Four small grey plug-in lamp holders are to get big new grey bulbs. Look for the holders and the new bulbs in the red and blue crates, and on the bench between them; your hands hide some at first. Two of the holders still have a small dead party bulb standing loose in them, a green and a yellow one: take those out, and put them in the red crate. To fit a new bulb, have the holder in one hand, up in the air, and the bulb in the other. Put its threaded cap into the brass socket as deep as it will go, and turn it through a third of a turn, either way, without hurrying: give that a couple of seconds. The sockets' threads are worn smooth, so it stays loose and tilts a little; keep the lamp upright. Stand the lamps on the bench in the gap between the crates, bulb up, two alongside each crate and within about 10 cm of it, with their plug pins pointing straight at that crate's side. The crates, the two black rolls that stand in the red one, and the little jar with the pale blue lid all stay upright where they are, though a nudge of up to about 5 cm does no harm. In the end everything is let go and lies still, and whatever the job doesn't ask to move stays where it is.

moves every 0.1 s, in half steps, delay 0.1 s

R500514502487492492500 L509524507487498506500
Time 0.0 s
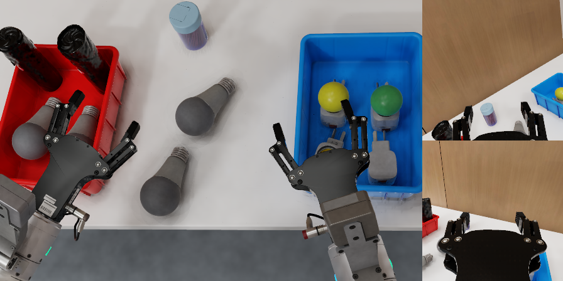C566 R500657322477497597403508477072e531663178 L440656331552498586583523450073e366659204

R501528504474484483500 L516548514475496511500
R507530507464478474500 L529566520466494515500
R507536509457474467500 L534582526456490518500
R507538511455470464482 L540588529452490520500
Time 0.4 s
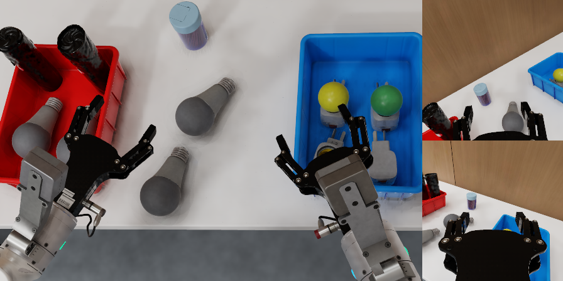C566 R500665322466523591408514462072e539659184 L443669334547522586584520449073e370659209

R506542513453468464482 L542588531452492520500
R510542517451468464488 L534570528462494517500
R512540519451470462500 L527550523471494512500
R514540518451470462500 L520538518479496509500
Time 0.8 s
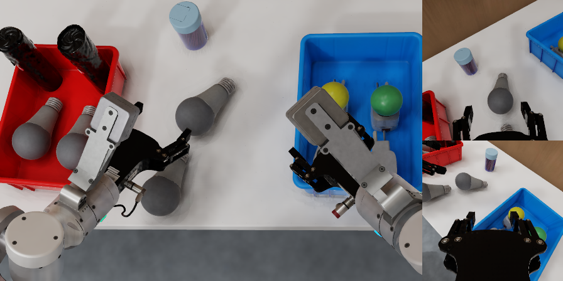C566 R500677322457563565425516436055e550646203 L450687339537554576584515449073e381657221

R512538519451470464500 L518530514487498506500
R513534521455472466500 L512526513490498503500
R509530519460474469500 L509528511492498503500
R506534517471482478500 L507520509
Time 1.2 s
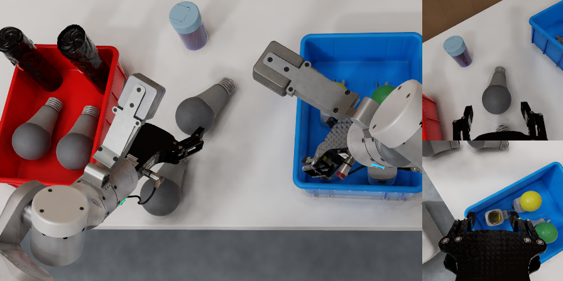C566 R502687324466590528444505417055e548630227 L452694341533562571585514449073e387655227

R506540513482490484500 L505514507496500502500e500488518
R503528506491496493500 L502508504e496490515
R500510502 L499500504
hold
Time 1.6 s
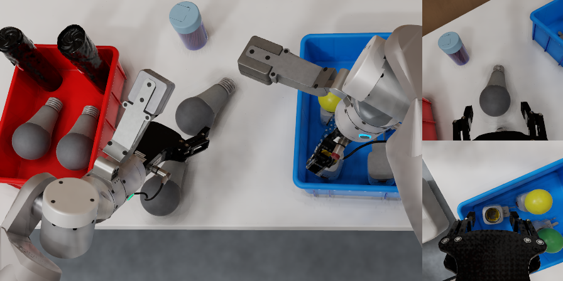C566 R503693325473595515451500413055e539623238 L453696342532564570585513449073e388653229

hold
hold
R500526500 L502526514
R498552500 L506552528
R498558496 L507556525
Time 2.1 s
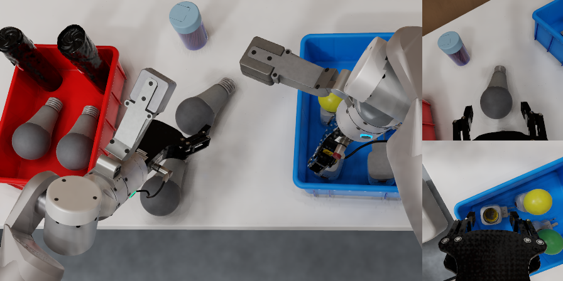C566 R503696326473595516451500413055e538624238 L454699345532564570585513449073e390652230

R498546496 L509544521
R500532500 L506530517
R500526500 L506522511
R498518500 L505514509
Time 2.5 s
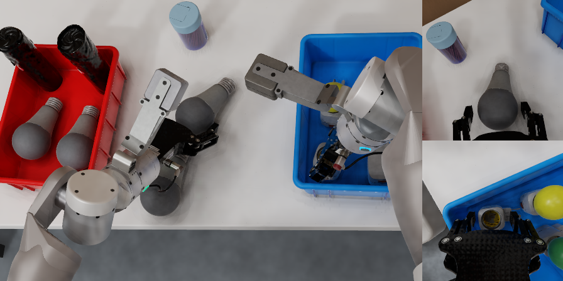C566 R503705326473595515451500413055e535627238 L454708349532564570585513449073e394649234

R498512498e501494504 L505510505e498488514
R498506500500500500460e502492504 L504504503500500500460e493492511
R508504499499498496460 L497500504502500502460
R506500501500500498460 L498500502502500500460
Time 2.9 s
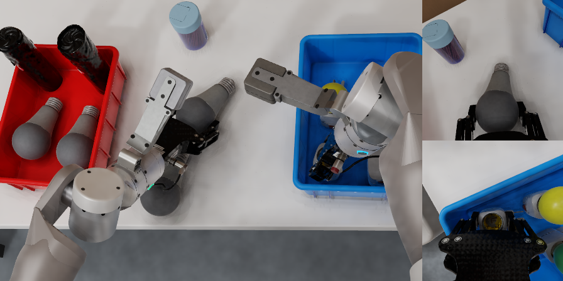C566 R502707326473595515451499413042e534626239 L455710350532564570585513449061e395648236

R502500500500500500460 L498500500500500500460
R502500500500500500460 L498502498500500500460
R500482500 L497482494
R500462500 L498464488
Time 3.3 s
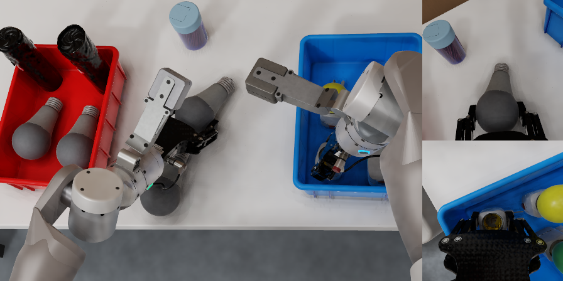C566 R502706325473595515451499413042e535626239 L455709349532564570585514449061e394648236

R494428501502504500490 L496432482
R488406500502508500490 L493412475500504500490
R453400494502522500490 L489414475506524511490
R424404488502536500490 L483430476511542523490
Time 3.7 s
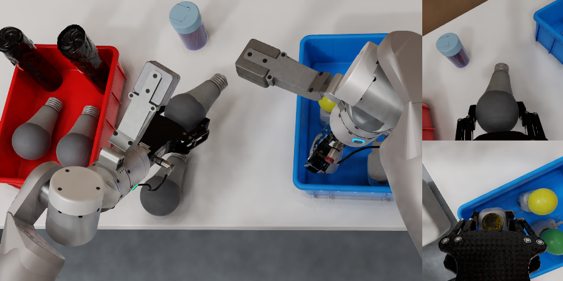C566 R500693325475595516445499417042e539622238 L454696345534565568582515445061e386649234

R398444477502546502490 L469442476517560538490
R428480487502528502490 L476462487512540527490
R432504477499546494490e503428524 L471460492514542528490
R419542468497560492490e474492517 L478458473521570536490
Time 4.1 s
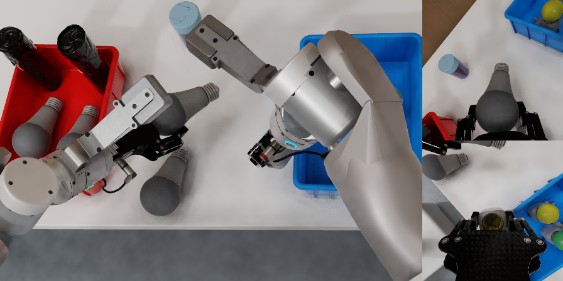C566 R485682324475594523430499429042e540619239 L451687340543568560555533423061e370639239

R402580456493572493490e445540513 L461446479528582543490
R396612443489574491490e429560511 L463450479530582543490
R396636433485576492490e414570509 L471450480533584540490
R420636430481564490490e422562506 L481470490519548522490
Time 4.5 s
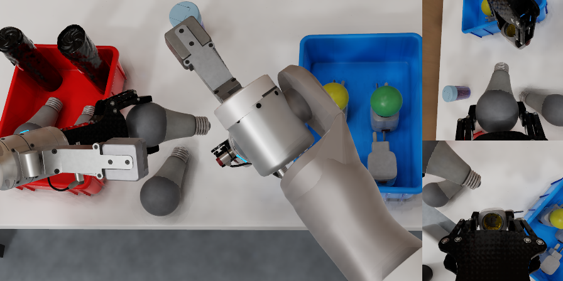C566 R474687326479592533416500446042e536620240 L446678333555571544492557418061e358624244

R447630430481548490490e436552504 L486488504505510507490
R473600447485528492490e458534501
R491554477494506497490
R502518502
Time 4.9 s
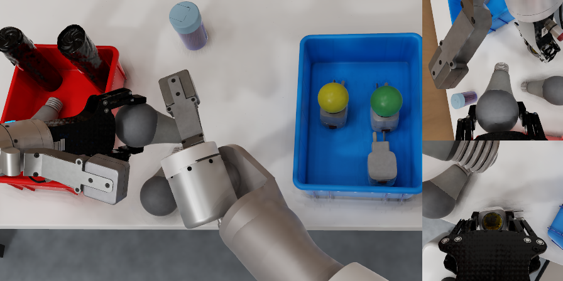C566 R465706317490595529405500468042e527628241 L444676333555573541478560423061e356620245

R502516498
R500510498500500500525
R500504500500500498525
R500502498500500498522
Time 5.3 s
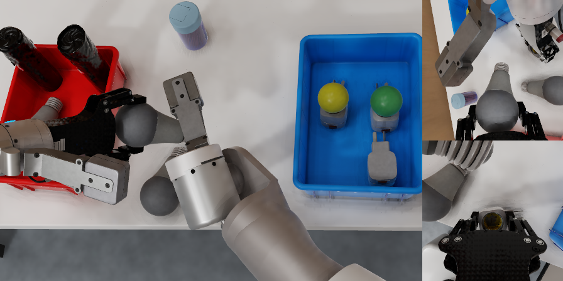C566 R465708317490595530405500469052e526629241 L444675333555573541478560423061e356620245

R500500498500500500505
hold
hold
hold
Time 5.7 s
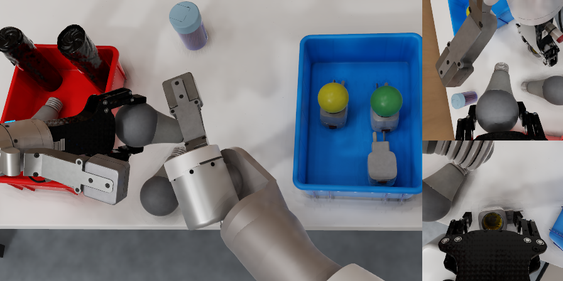C566 R465708317491595530405500469065e527629240 L444675333555573541478560423061e356619245

R500500500513494504500 L499492492507518505490
R500498500525488509500 L498484486514536512490
R503500494536480515500 L494478489518542516490
R501498492545476520500 L495478491518542516490
R504504487548474524500 L498470482525562519490
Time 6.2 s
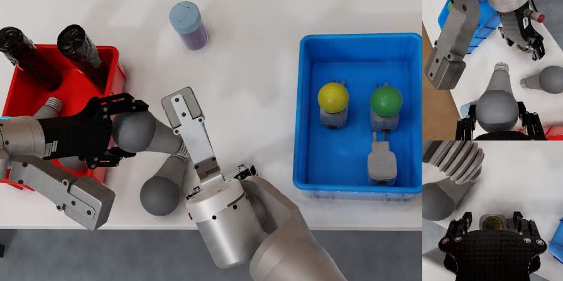C566 R465706319478584549409500459065e537630235 L444673329558574533454564438061e355616246

R502508486548472528500 L503462475533580524490
R506514485544476529500 L509458477537586523490
R508518485542478529500 L519456475537588519490
R511520489533482524500 L525458475536586515490
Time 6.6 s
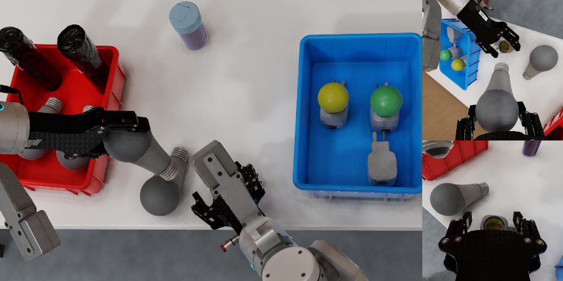C566 R463704319451554568419500442065e548633224 L445666324560578516422562493061e358609249

R513524492523486519500 L531458472538588513490
R508514499511494509460 L536458469536590509490
R504510499502500500460 L542456464535596508490e550398530
R498502500500500500460 L535456459544612512490e562370526
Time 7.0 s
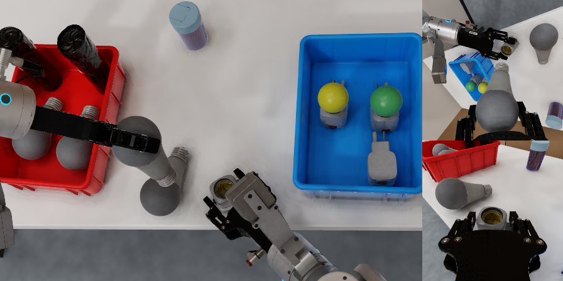C566 R465707317440538571424500435049e549638220 L451659320560580504428551547061e365603254

R498500500500500500460 L535450447550632514490e576364524
R498500500500500500460 L524454438548634516490e579376518
R500500500500500500460 L509462430543632521490e576394512
R500484500 L491480435533610522490e564420508
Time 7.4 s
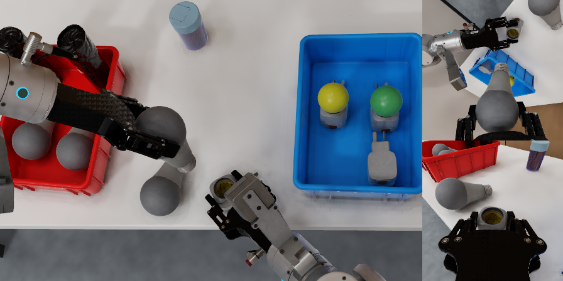C566 R465707317440538571424500435045e549637220 L460653318561579497458536583061e372591257

R500468500 L483496450523580521490e549448504
R498448500502492500490 L492510483511536511490
R496436499502484500490 L503520496504512501490
R491438495502470502490 L501522496502506500490
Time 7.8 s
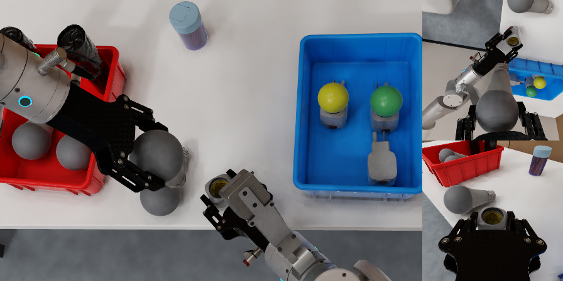C566 R464701316437538568427500432045e551634220 L459652311549586484497520598061e380582258

R487444492502458502490 L501518496500506500490
R489448493502448500490 L502510498
R489450491502440498490 L502506500
R485450494504440498490e458486550 Le506488499
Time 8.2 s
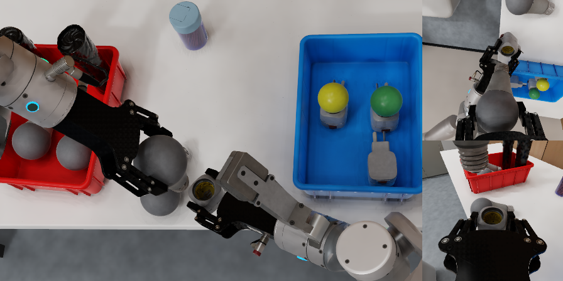C566 R459691312417537541455498411045e552628224 L459655310548586483500520598061e380584258

R485452494504444499490e443492556 Le506486499
R486458500502456502490
R488466504502464500490
R495480505502482500490
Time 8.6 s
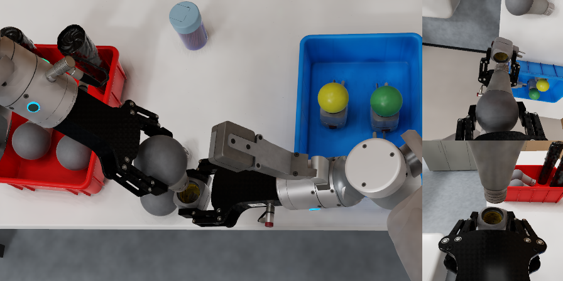C566 R456683308408538506493499400045e542626234 L459655310548586483500520598061e381582258

R499492510
R502498504
hold
hold
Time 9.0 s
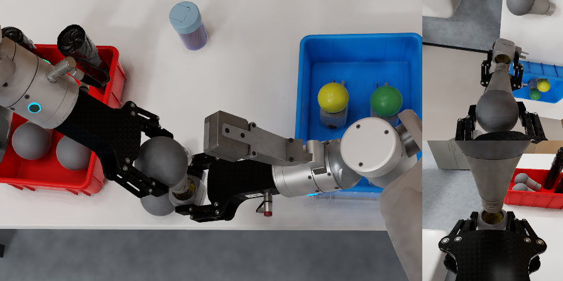C566 R455681308407538502497500400045e538625237 L459656310548586482500520598061e381582258

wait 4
L500508498
R498500500 L500516498502500502490
L497522494
L498524496
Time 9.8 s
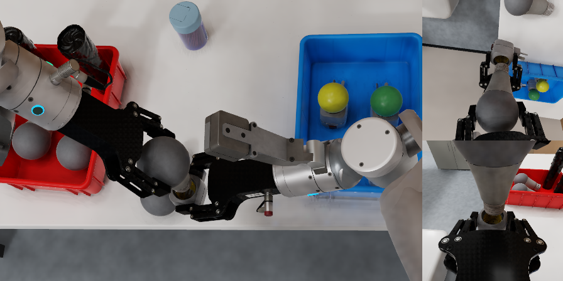C566 R456681309407538503497500400045e539625237 L459657310548586484500519598061e381583258

L498524498
L498524498
L498516498
L498514498
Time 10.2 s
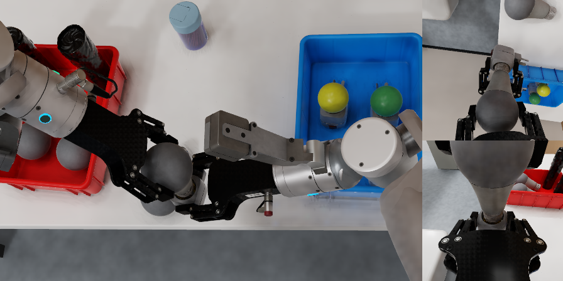C566 R456681309407538503497500400045e539625237 L459661310548586483500519598061e381584258

L500516500
L500516498
L498516498e506498501
L498514498e506496501
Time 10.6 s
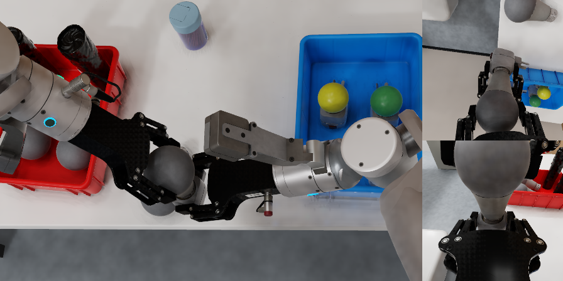C566 R456681309407538503497500400045e539625237 L459664310548586483500519598061e381585258

R500500500500502498490e508488501 L498510500500490502490
R500500500500506500490e514488498 L498504502500480500490
R502498498500508500490 L498502498498472500490
R500498498500510500490 L496502499498466500490
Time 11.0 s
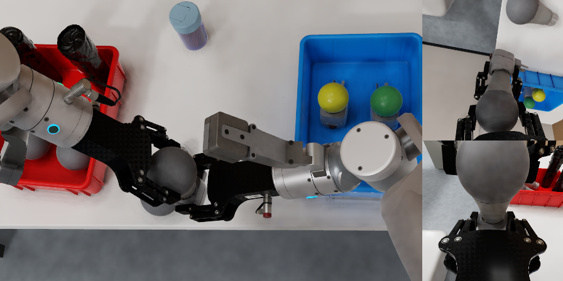C566 R455681309408538506494500400045e540624236 L459665310549586488490519598061e379585258

R500498498500510500490 L498502496500464500490
R500500498500512500490 L495504495500464500490
R499500496500512500490 L497504494498466500490
R499500496500510500490 L497504494498466500490
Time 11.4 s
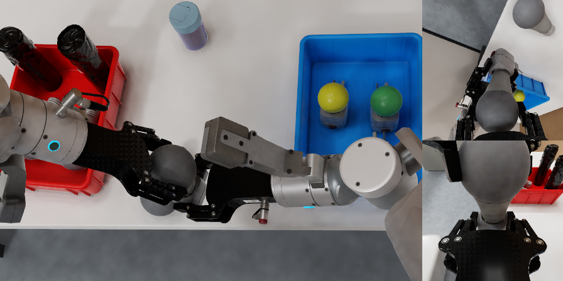C566 R455681310409538514485501401045e545623234 L459665311551586502464519591061e370586256

R499500496498510500490 L497504494498464500490
R499500496498512500490 L497504494498464500490
R501500496500512502490 L497504494500466500490
R501500496500512502490 L497504494500466500490e485502494
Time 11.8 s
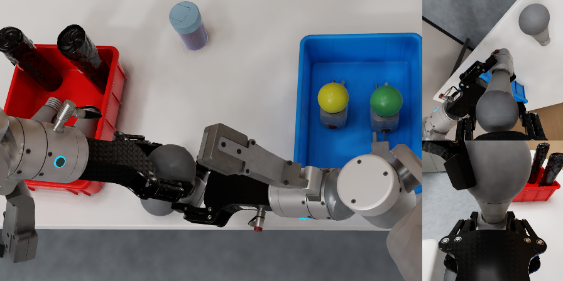C566 R455681309410538521478501403045e549623231 L459664311548586516440519578061e365590255

R502500498498512500490 L497506494500464500490e489498495
R500500498498512500490 L496504497500466502490
R500498500500512502490 L498502496500466500490
R502498500500512502490 L499504496500464500490
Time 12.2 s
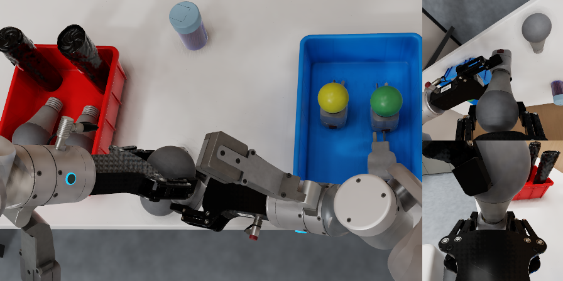C566 R455681309412538529469501405045e552623228 L459665311542586528422519559061e363591254

R502500498500512500490 L499504496498464500490
R502500498500512500490 L499504496498466500490
R502500498498512500490 L499504496500466500490
R502500498498512500490 L499504496500466500490
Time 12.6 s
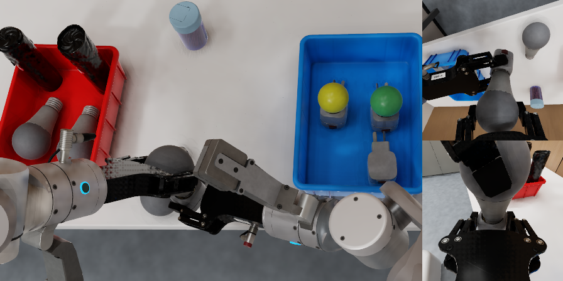C566 R456681310415538536461501408045e554623225 L458665312533586539409520535061e365592254

R502500498500512500490 L499504496500466500490
R502500498500512502490 L501504496500464502490
R502500498498512502490 L501504496498464502490
R502500500498512500490 L501504496498466500490
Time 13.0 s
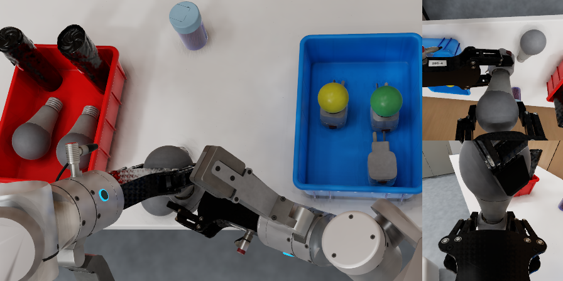C566 R455681310418538543454501411045e556624223 L458665312521586546402519509061e369593256

R502500500500510500490 L502504498500472500490
R502500498500508500490e504510487 L502504498500476500490
L502504498500488500490e517482504
Le506480501
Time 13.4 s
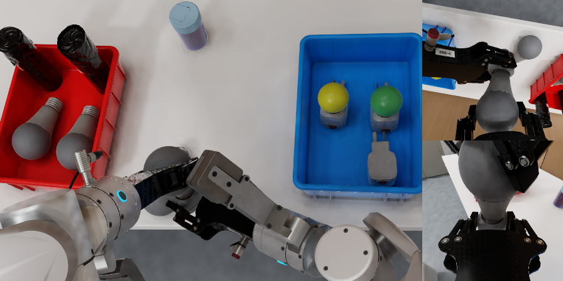C566 R456681310421538548449501414045e556625222 L458665311512586550402519490061e374594258

R500496502
hold
hold
hold
